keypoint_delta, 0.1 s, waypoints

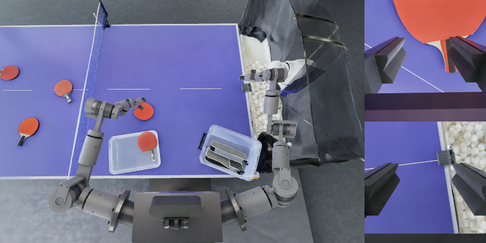R 449 1101 708, 6 87 49, 99 0 -12, 61. L -343 1342 628, -9 92 39, -75 20 -64, 51. Camera 1448, 0 94 34, 100 0 0

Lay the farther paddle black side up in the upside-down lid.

R501500500503500499494500501 L443525533492502480476498508
